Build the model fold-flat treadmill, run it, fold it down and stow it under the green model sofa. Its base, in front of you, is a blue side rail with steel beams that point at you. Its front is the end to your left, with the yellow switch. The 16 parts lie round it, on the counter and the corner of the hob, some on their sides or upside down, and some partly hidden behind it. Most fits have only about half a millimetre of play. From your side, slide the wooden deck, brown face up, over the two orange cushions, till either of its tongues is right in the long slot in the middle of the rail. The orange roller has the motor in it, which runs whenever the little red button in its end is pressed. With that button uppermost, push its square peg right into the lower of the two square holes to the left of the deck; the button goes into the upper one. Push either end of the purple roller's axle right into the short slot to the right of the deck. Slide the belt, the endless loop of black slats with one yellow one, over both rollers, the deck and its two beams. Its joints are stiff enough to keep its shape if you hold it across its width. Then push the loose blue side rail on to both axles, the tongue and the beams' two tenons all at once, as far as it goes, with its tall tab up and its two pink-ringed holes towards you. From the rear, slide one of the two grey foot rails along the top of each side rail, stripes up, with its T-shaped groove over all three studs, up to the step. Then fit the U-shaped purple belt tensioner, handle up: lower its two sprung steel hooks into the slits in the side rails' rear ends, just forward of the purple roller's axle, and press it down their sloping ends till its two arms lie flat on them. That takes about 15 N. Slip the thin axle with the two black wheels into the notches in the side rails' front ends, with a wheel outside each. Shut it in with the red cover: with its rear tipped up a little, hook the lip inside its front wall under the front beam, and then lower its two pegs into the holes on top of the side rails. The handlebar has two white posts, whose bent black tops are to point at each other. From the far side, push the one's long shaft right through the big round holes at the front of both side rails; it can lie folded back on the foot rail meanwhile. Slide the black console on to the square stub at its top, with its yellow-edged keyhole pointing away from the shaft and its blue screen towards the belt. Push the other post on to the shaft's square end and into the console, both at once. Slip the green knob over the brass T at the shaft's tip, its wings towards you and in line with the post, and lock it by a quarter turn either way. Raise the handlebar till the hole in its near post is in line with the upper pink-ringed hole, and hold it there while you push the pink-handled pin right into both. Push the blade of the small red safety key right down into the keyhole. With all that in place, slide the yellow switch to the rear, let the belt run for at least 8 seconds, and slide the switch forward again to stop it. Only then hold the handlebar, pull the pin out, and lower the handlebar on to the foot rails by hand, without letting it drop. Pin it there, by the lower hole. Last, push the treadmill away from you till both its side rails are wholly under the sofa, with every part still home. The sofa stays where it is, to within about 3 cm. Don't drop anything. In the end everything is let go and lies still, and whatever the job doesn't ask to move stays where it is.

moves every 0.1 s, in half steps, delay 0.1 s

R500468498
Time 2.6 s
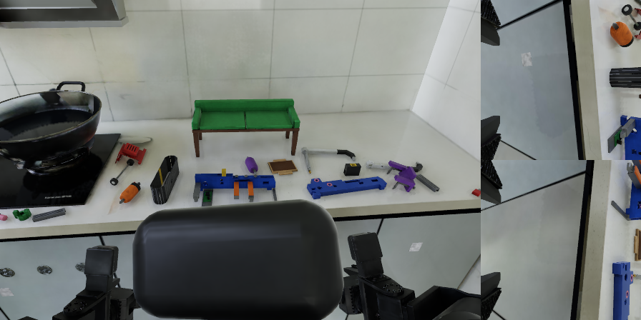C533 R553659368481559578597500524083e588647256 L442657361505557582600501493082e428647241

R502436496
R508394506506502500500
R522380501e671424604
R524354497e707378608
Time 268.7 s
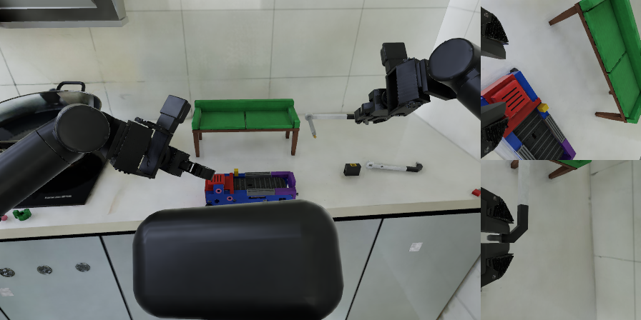C533 R591593450504567574600497498012e609559330 L473615414538568563582506444055e397582320

R475450487 L481506513496512506500
R471444481498498498490 L481512515494520506500
R459426478500496496490 L473512521494520508500
R475446487e488488505 L479506515498510506500
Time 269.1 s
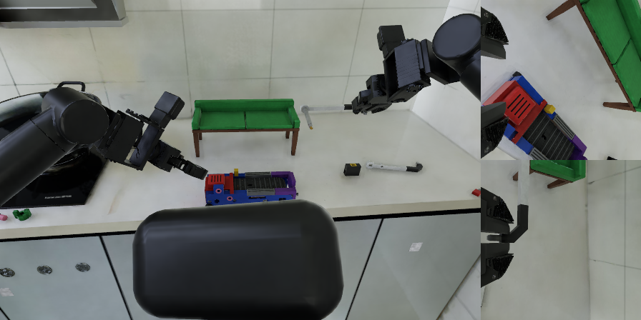C533 R585583446504568573600494500012e607555330 L470616416544571555574506433055e397578320

R475456487502500498490e488494507 L481508513498512506500
R461454482500500498490 L481516513494520506500
R445440479500496496490 L473518523494520508500
R469454488 L483510515496512506500
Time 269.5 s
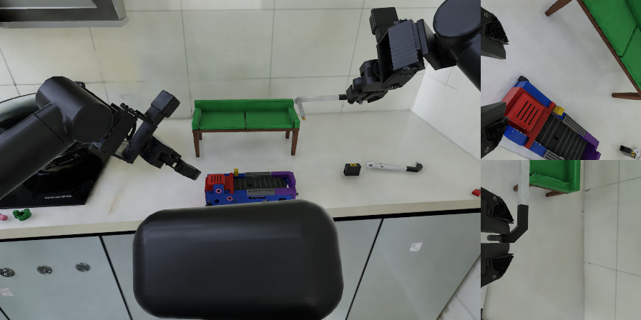C533 R578575443506568573600492500012e604552332 L467618418548574546564505424055e399575322

R468462490 L483512515496512506500
R455462484500500496490 L485516515494520504500
R435452483 L477524519494522508500
R460468490 L483516513498512506500
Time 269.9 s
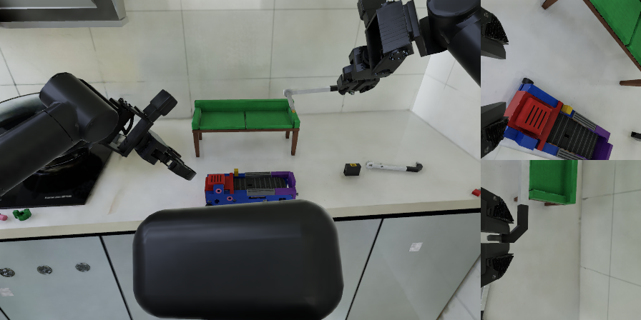C533 R569568440506568573599489501012e599548333 L464621421552577536553504415055e402573324

R462480494500500496490 L489516513498512506500
R446482491498500494490 L489520513494518506500
R422476488500498494490 L485528515492520508500
R458482494 L487518511496512506500
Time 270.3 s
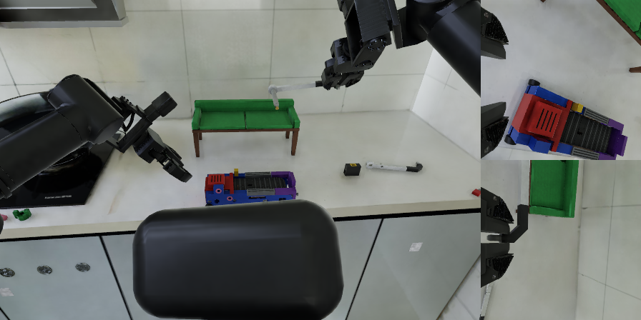C533 R559564438509569572599486501012e593545335 L463625422554580526542501409055e406572327

R458500500500500496490 L493522512498508504500
R442508501498500494490 L497530512498510502500
R420514498498496494490 L499542512496512504500
R456508500 L496534506496506504500
